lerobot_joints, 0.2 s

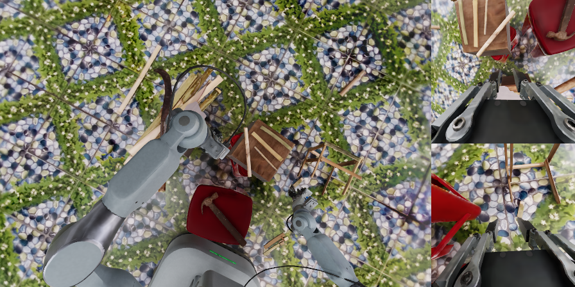R joints 9 49 -86 86 127 -2 42, 548 -225 168, 45 -5 -89, -13 -99 -1, 43. L joints -64 -44 107 -73 -43 -3 74, 557 287 540, 6 -28 -96, -96 23 -12, 28. Camera 509 282 1317, 6 2 -100, 44 -90 1
{"right_j1.pos": 8.9, "right_j2.pos": 49.5, "right_j3.pos": -86.2, "right_j4.pos": 85.8, "right_j5.pos": 126.9, "right_j6.pos": -1.8, "right_j7.pos": 42.0, "right_grip.pos": 42, "left_j1.pos": -64.4, "left_j2.pos": -44.2, "left_j3.pos": 106.7, "left_j4.pos": -73.4, "left_j5.pos": -42.7, "left_j6.pos": -2.6, "left_j7.pos": 73.6, "left_grip.pos": 27}

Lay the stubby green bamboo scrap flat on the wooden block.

{"right_j1.pos": 6.5, "right_j2.pos": 51.0, "right_j3.pos": -85.6, "right_j4.pos": 82.5, "right_j5.pos": 128.8, "right_j6.pos": 0.3, "right_j7.pos": 42.5, "right_grip.pos": 43, "left_j1.pos": -64.4, "left_j2.pos": -44.2, "left_j3.pos": 106.7, "left_j4.pos": -73.4, "left_j5.pos": -42.7, "left_j6.pos": -2.6, "left_j7.pos": 73.6, "left_grip.pos": 28}
